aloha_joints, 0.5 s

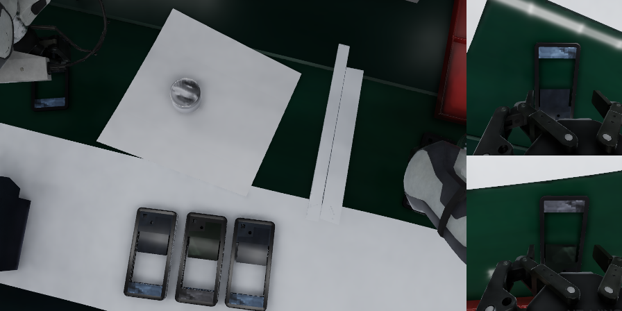R joints 0 29 -6 -119 2 148 0, 583 -365 31, 0 -4 -100, 13 99 -4, 88. L joints 4 33 10 -109 -5 139 -4, 601 450 40, -6 2 -100, -32 95 3, 88. Camera 346 -15 898, 20 5 -98, 24 -97 0
[0.062, 0.584, 0.171, -1.896, -0.094, 2.425, -0.063, 1.00, 0.000, 0.502, -0.096, -2.083, 0.030, 2.589, 0.004, 1.00]

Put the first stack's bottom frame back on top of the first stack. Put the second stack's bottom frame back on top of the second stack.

[0.085, 0.640, 0.151, -1.852, -0.143, 2.445, -0.024, 1.00, -0.029, 0.542, -0.075, -2.041, 0.090, 2.581, -0.062, 1.00]
